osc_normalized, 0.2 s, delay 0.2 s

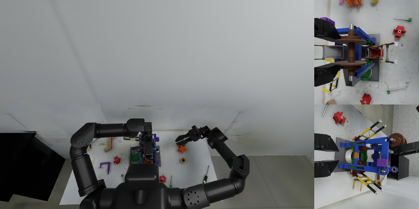R 406 -258 215, -11 81 -57, 99 14 0, 20. L 355 -13 299, 20 1 -98, -5 100 0, 53. Camera -91 -56 1232, 67 -3 -74, -2 -100 2

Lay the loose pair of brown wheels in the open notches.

[0.000, 0.000, 0.000, 0.000, 0.000, 0.000, 0.60, 0.001, 0.000, -0.033, 0.000, 0.000, 0.000, 0.79]
